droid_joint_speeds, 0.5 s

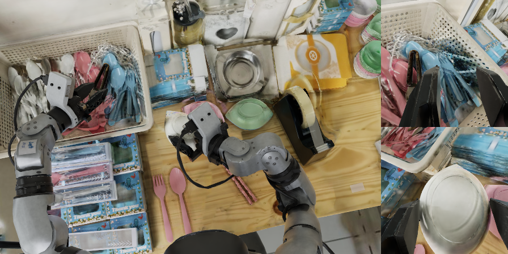R joints -47 -23 9 -18 99 72 -53, 317 -3 96, 59 55 -59, 52 -82 -24, 69. L joints -79 66 -59 38 -78 33 -39, 431 170 131, 63 -65 -43, -59 -76 28, 35. Camera 106 23 907, 25 -5 -97, -18 -98 0

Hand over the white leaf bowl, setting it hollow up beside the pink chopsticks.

[0.35, -0.11, -0.44, 0.03, -0.44, -0.21, 1.28, 0.21, 0.18, -0.06, 0.20, -0.04, -0.33, -0.15, -0.34, 0.55]
